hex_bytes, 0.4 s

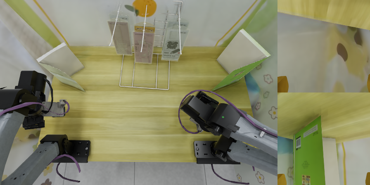R 286 626 187, 39 67 62, -83 -3 56, 69. L -410 595 130, -47 88 6, 14 14 -98, 69. Camera 749, -2 94 34, 100 2 0

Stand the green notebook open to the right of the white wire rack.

8037F97F97FF8057FC3F08008008008008008003EE
